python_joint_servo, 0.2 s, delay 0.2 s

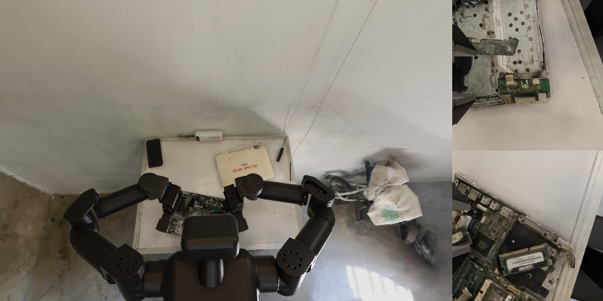R joints -66 -43 89 -120 25 -29 85, 269 -81 65, -5 1 -100, -30 95 2, 41. L joints -63 55 -84 -119 -26 -45 -83, 275 166 63, -6 2 -100, 33 94 0, 43. Camera -3 -30 1266, 44 -3 -90, -3 -100 2
right.servo_j([-1.159, -0.747, 1.555, -2.097, 0.430, -0.503, 1.480])
right.gripper.move(0.041)
left.servo_j([-1.099, 0.955, -1.458, -2.080, -0.446, -0.791, -1.441])
left.gripper.move(0.043)

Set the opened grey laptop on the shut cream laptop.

right.servo_j([-1.078, -0.874, 1.537, -2.255, 0.458, -0.226, 1.502])
right.gripper.move(0.042)
left.servo_j([-1.096, 1.025, -1.443, -2.051, -0.447, -0.793, -1.401])
left.gripper.move(0.044)
